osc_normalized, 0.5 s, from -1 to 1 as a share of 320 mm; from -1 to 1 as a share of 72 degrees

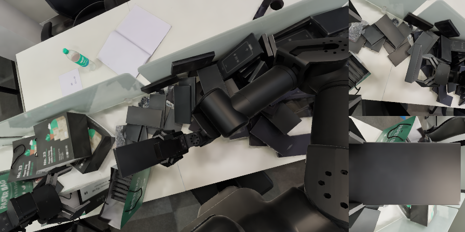R 279 56 291, 29 79 -53, 94 -34 0, 89. L 328 256 434, -2 -52 -85, -100 5 0, 107. Camera 230 -123 877, 18 9 -98, -61 -77 -18

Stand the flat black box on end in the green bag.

[0.000, -0.001, -0.002, 0.000, 0.000, 0.000, -0.56, -0.027, -0.284, 0.041, 0.008, 0.003, -0.210, -1.00]
